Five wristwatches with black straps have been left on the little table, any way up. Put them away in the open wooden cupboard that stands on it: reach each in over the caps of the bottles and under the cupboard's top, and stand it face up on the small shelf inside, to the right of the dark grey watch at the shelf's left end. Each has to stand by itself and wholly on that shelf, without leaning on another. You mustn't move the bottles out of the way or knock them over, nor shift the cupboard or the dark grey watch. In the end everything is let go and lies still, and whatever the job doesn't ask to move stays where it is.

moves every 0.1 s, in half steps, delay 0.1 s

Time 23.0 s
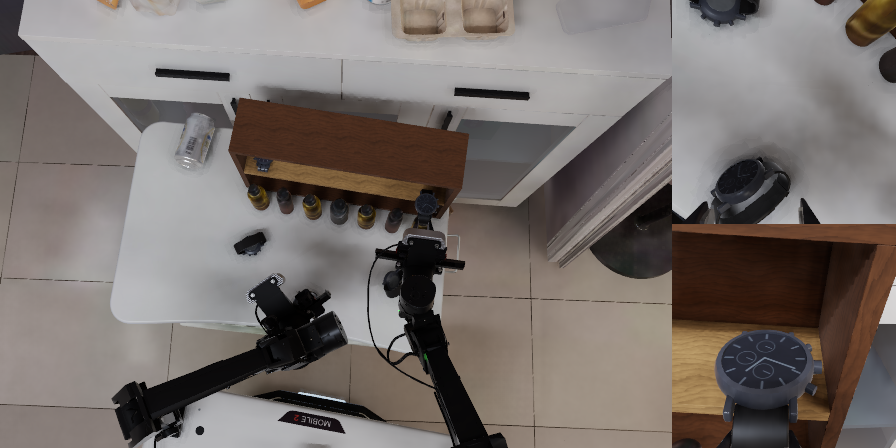C577 R543804323516524596599500484021 L477814285490582556580474554039

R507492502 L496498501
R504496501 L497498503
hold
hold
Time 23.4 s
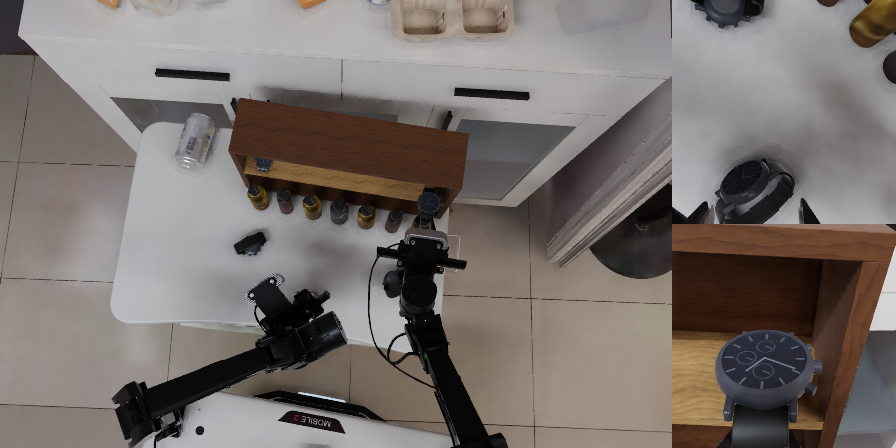C577 R543803324517523596598500483021 L477814285489582556580474554039

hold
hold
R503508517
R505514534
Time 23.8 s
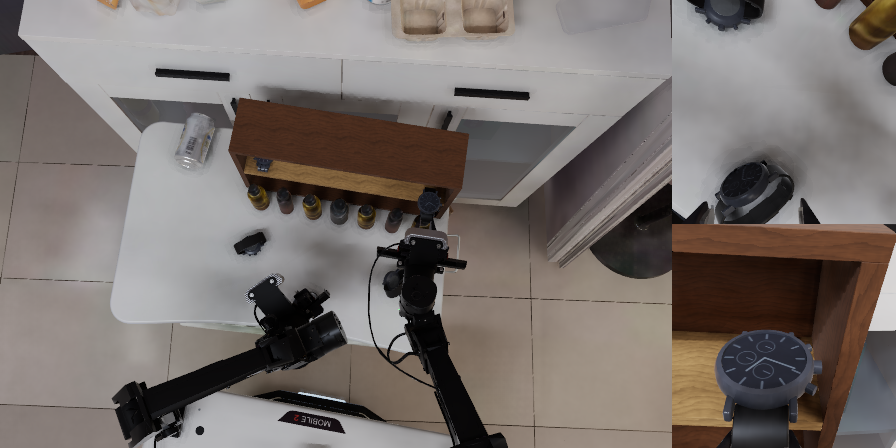C577 R544804326518523596598500482021 L477814285489582556580474554039

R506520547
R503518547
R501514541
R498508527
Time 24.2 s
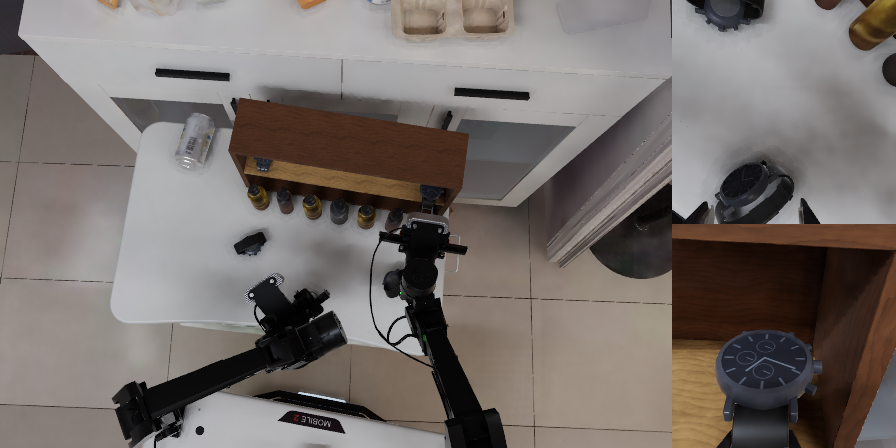C577 R545807333518524595598499481021 L476814285489582556580474554039

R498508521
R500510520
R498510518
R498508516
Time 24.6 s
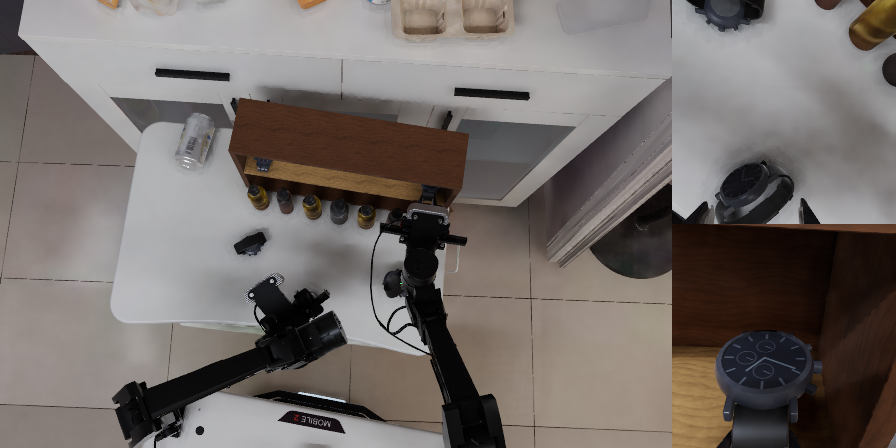C577 R546810337518524595598499481021 L476814285489582556580474554039

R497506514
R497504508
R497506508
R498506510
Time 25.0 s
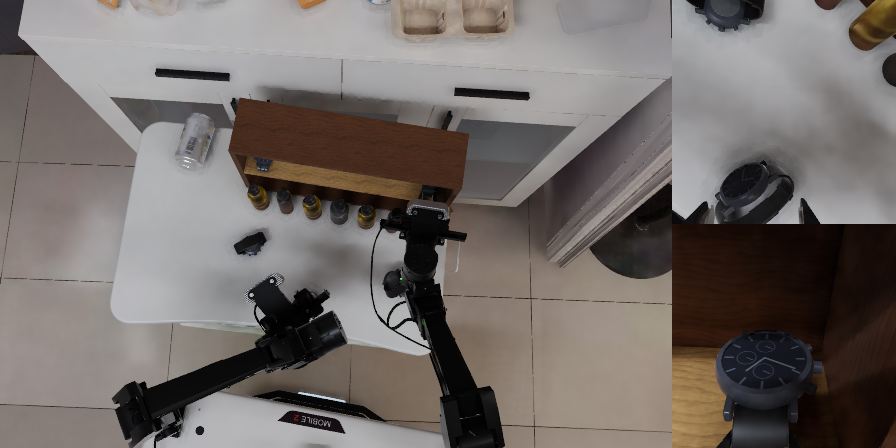C577 R546811339518523596598500482021 L476814285489582556580474554039

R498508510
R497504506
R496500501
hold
